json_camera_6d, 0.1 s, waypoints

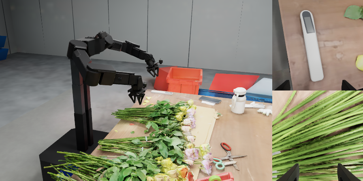R 8 79 1768, 7 90 42, 81 20 -55, 45. L 165 -127 2220, 36 93 -6, -49 13 -86, 59. Camera 788, 0 -94 -34
{"right": {"position": [0.008, 0.079, 1.768], "rotation": [0.580, -0.379, 0.721, 0.812, 0.196, -0.550], "gripper": 0.045}, "left": {"position": [0.165, -0.127, 2.220], "rotation": [0.793, -0.340, -0.506, -0.492, 0.131, -0.860], "gripper": 0.059}}

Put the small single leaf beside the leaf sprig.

{"right": {"position": [-0.022, 0.133, 1.650], "rotation": [0.479, -0.346, 0.807, 0.877, 0.151, -0.456], "gripper": 0.045}, "left": {"position": [0.166, -0.128, 2.219], "rotation": [0.794, -0.337, -0.506, -0.494, 0.127, -0.860], "gripper": 0.060}}
